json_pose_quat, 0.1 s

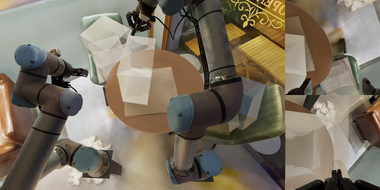R 563 81 522, 4 44 -90, 11 89 45, 3. L 371 362 417, 46 -1 -89, 2 100 0, 88. Camera -84 6 1015, 50 3 -87, 3 -100 -2
{"right": {"position": [0.563, 0.081, 0.522], "rotation": [0.009, 0.057, 0.972, 0.229], "gripper": 0.003}, "left": {"position": [0.371, 0.362, 0.417], "rotation": [0.235, 0.009, 0.972, -0.003], "gripper": 0.088}}

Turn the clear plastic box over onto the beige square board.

{"right": {"position": [0.536, 0.055, 0.548], "rotation": [-0.011, -0.019, 0.927, 0.374], "gripper": 0.000}}
